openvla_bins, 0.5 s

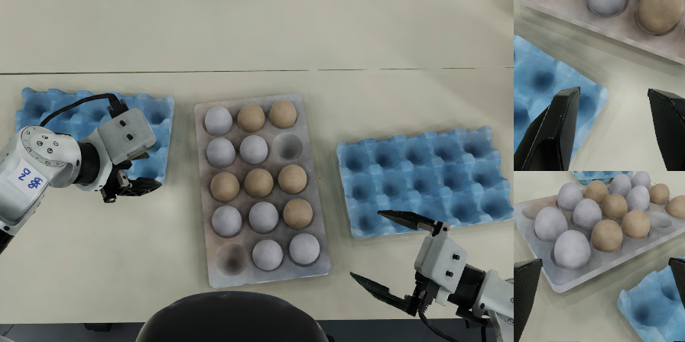R 147 95 636, -84 -34 42, 46 -86 22, 82. L -147 -1 678, 53 6 85, 43 84 -33, 42. Camera 725, 0 -35 -94

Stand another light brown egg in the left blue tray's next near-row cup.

128 128 128 128 128 128 255 221 149 123 128 141 164 130
